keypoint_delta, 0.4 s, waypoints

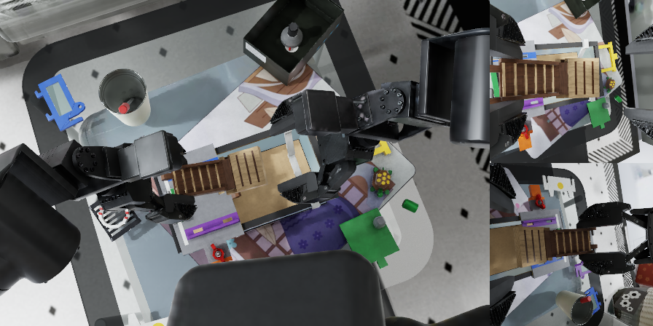R 42 871 192, -64 76 -10, -12 3 99, 74. L -89 908 169, 54 83 12, 21 1 -98, 48. Camera 1174, 0 98 21, 100 0 0

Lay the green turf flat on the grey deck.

R586539466439445527497492508 L500500500491500544509500457
